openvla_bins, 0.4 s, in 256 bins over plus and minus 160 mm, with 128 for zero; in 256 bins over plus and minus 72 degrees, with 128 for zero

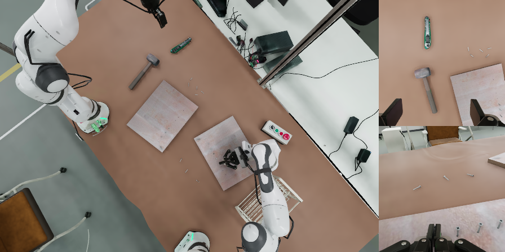R 202 232 1291, -82 36 43, -33 -93 15, 5. L -145 -472 907, 5 13 99, 60 79 -13, 88. Camera 1357, 0 -11 -99

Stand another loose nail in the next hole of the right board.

128 129 135 128 128 128 0 128 128 128 128 128 128 255
